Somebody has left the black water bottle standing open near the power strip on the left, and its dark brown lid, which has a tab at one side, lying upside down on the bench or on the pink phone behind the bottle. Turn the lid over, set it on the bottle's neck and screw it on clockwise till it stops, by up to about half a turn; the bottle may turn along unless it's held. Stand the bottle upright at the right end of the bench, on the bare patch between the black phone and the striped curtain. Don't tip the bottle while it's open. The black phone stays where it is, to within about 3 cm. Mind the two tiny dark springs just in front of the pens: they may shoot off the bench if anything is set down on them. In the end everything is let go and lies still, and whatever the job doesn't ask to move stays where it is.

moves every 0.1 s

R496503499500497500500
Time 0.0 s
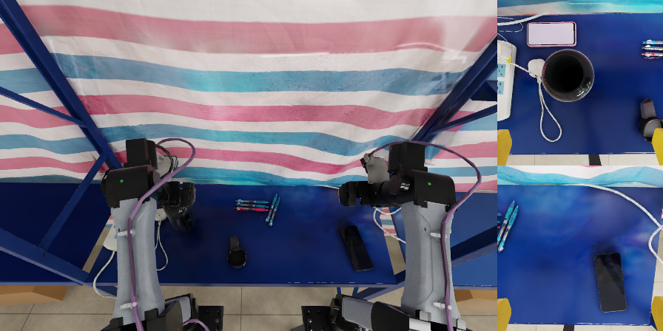C552 R587644339500589546600499502093 L449643338500589546600500500093

R491506498500494499500
R472519494499481498500
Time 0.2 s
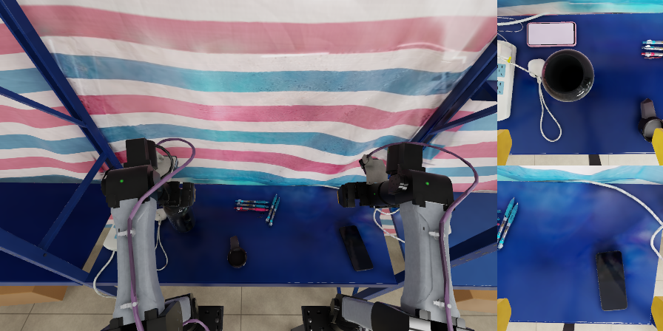C552 R586647339498590544600499505093 L449643338500589546600500500093

R454527491500469497500
R438533486502458497500
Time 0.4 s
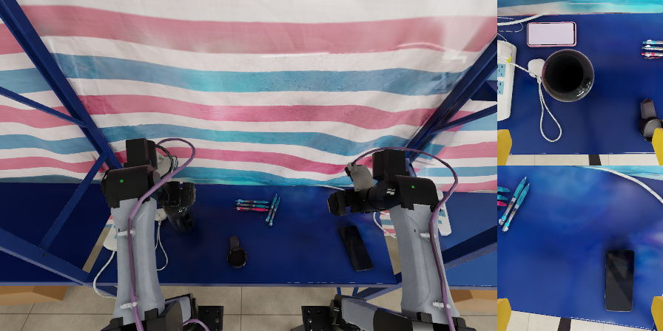C552 R578654336493592540598498521093 L449643338500589546600500500093

R430534486504452498500
R426536488506448498500
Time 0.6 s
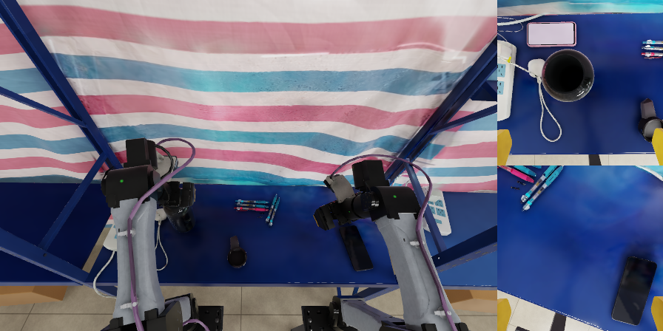C552 R567661333485592535589498545093 L449643338500589546600500500093

R425537490507447499500
R425538491507447500500
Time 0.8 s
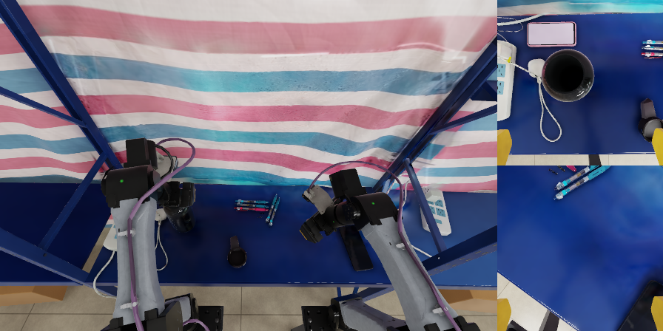C552 R554669330477593529574497568093 L449643338500589546600500500093

R425537491508448502500
R424537491508448504500
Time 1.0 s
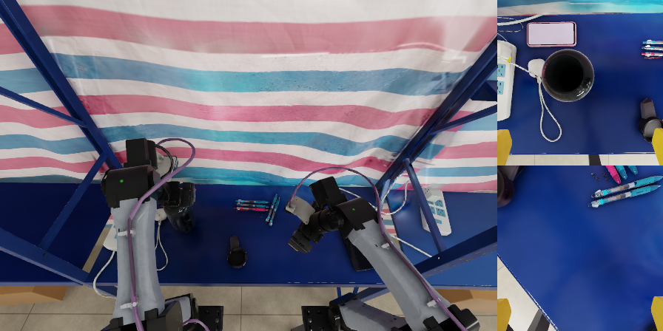C552 R543676327470593523553495585093 L449643338500589546600500500093

R423541491507447504500
R422543491506447505500
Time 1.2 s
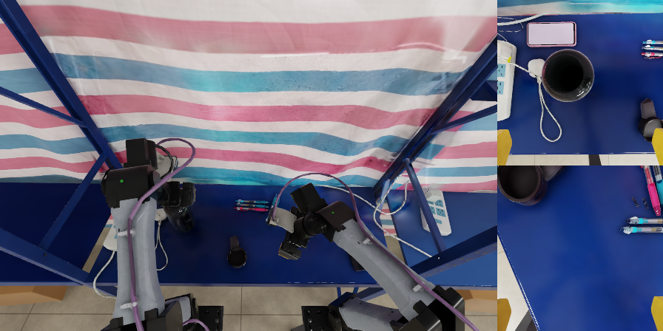C552 R531684325465593515528495596093 L449643338500589546600500500093

R421543490506447506500
R422541489507448508500
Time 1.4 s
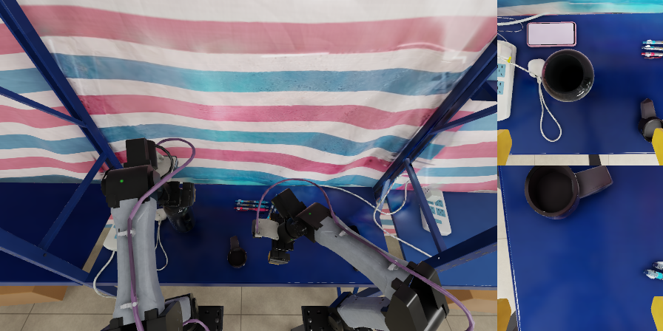C552 R519692322462592506502495600093 L449643338500589546600500500093

R423540488506448509500
R438531489505457509500
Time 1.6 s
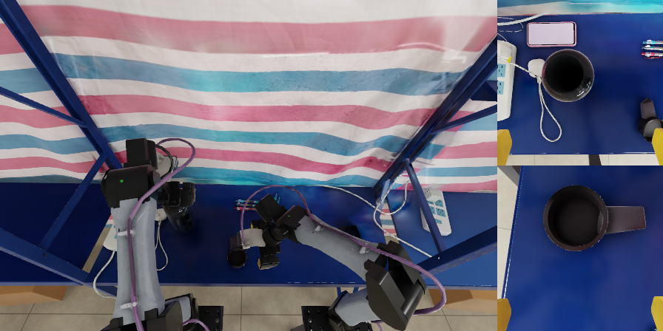C552 R508701319461592496477494597093 L449643338500589546600500500093

R450521492504466509500
R465501499505479510500
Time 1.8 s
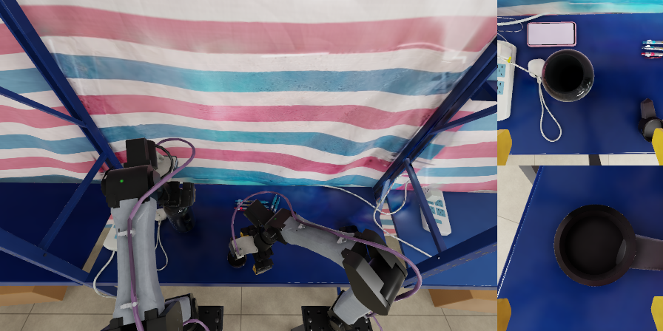C552 R502706317461592491463494592093 L449643338500589546600500500093

R475491503504487509500
R484489501502492507500
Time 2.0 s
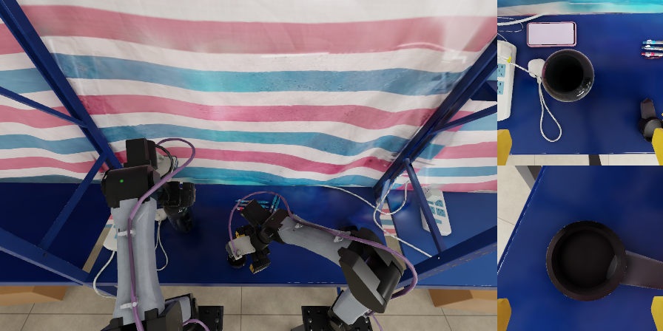C552 R500705318459591491458490590093 L449643338500589546600500500093

R488492499500495505500
R490494498499496504500
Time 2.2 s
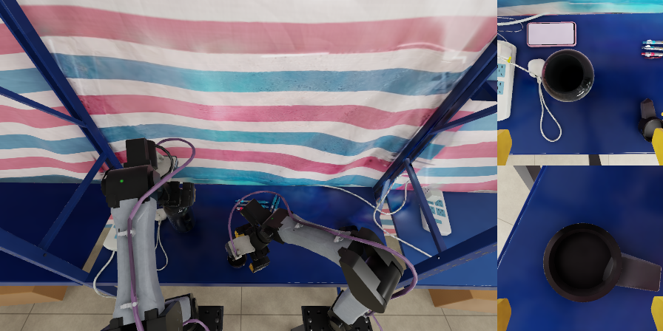C552 R499705318458590491457489590093 L449643338500589546600500500093

R491494498499496504500
R492495498499497503500
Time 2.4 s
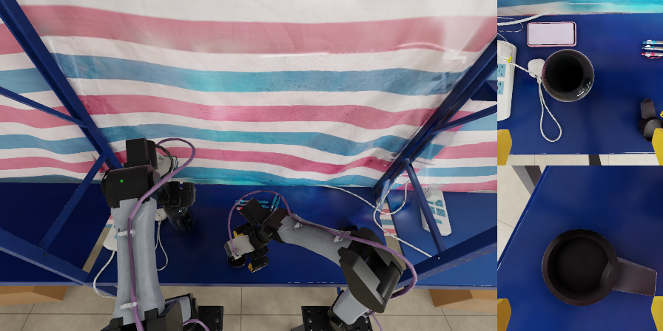C552 R498704318457590491456488589093 L449643338500589546600500500093

R495497498499498502500
R498499498
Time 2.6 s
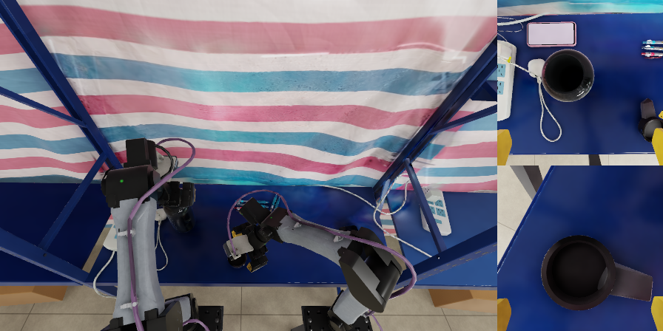C552 R497703317455589490455488588093 L449643338500589546600500500093

hold
hold
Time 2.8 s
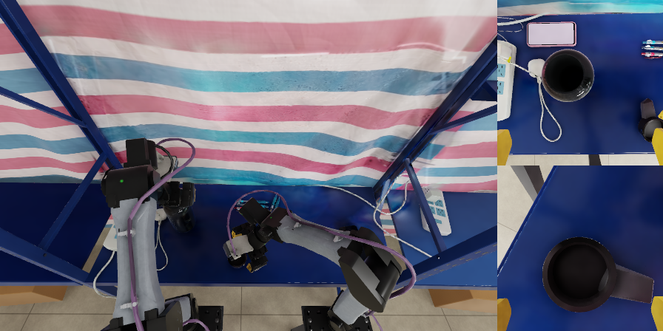C552 R497703317455589489455488588093 L449643338500589546600500500093

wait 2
R500503500
R499504500
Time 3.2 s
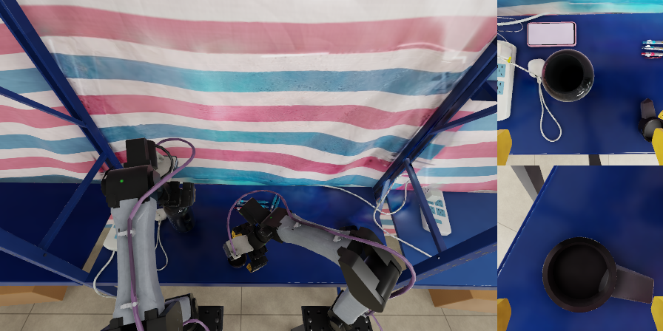C552 R497703317455589489455488588093 L449643338500589546600500500093

R496513500500503500500
R493521500500504500500
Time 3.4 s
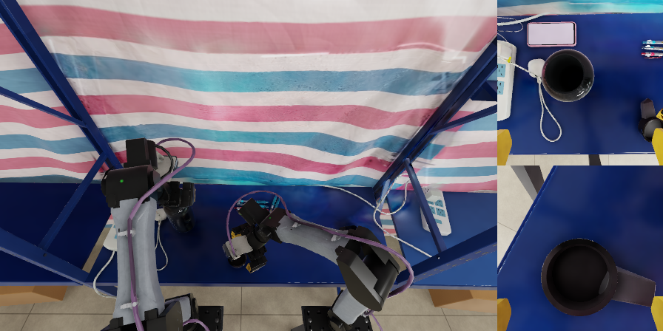C552 R495704317455589489454487588093 L449643338500589546600500500093

R491528499500506500500
R494535498499508498500
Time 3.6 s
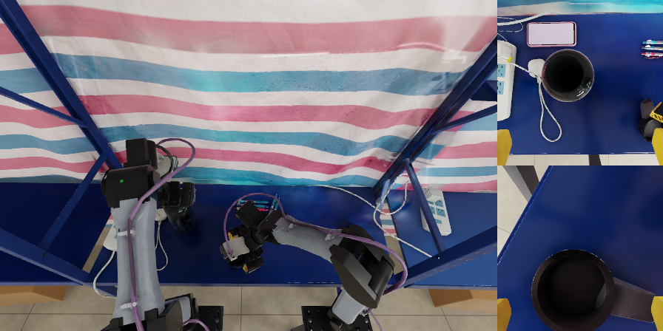C552 R493708317454588489455487588093 L449643338500589546600500500093

R498529498499508498500
R500520501501507498500
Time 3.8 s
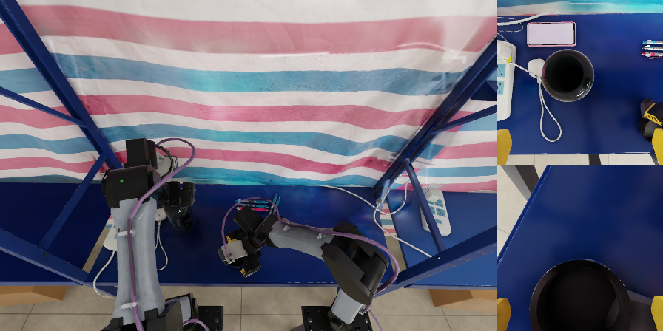C552 R492711316454588489456489589093 L449643338500589546600500500093

R503512503502506498500
R505510503501506498500
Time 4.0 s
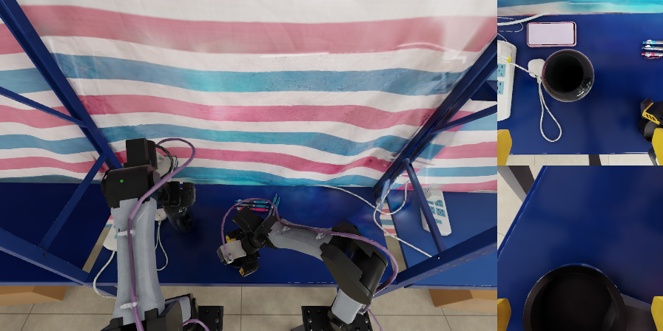C552 R491711316452587490457487589093 L449643338500589546600500500093

R508511502501505497500
R509511501500505496500
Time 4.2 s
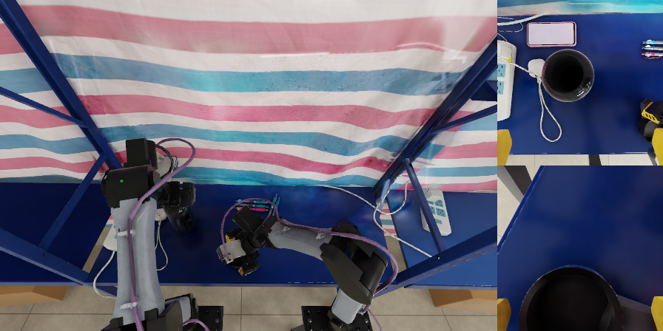C552 R490711317452587490458486590093 L449643338500589546600500500093

R510512500500505496500
R510512500500505495500
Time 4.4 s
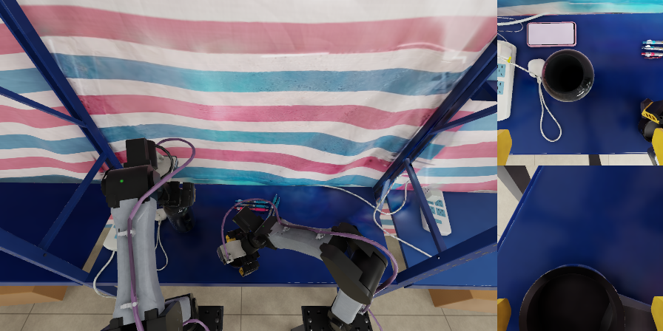C552 R491712316453588491459487590093 L449643338500589546600500500093

R509510500500504496500
R505505501500503497500
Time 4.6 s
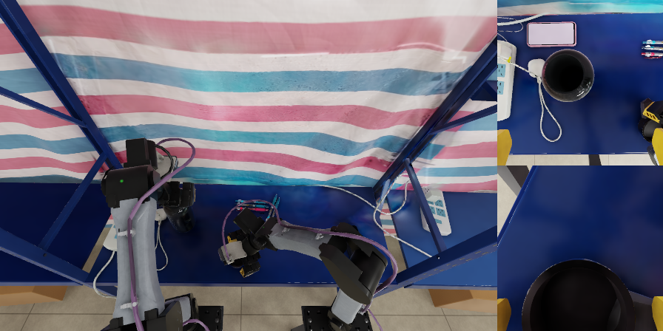C552 R492713317454588492460487591093 L449643338500589546600500500093

R504503501
R504503500
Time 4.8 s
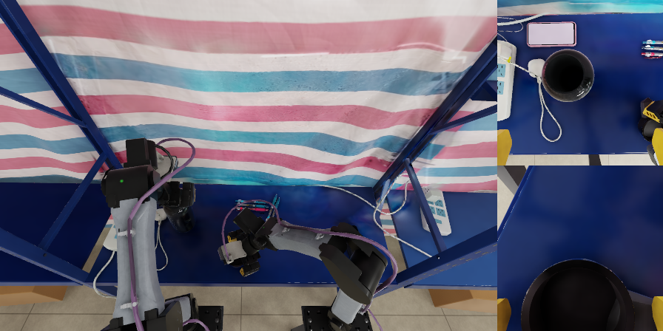C552 R492713317454588492461487591093 L449643338500589546600500500093

R504503499
R504503499
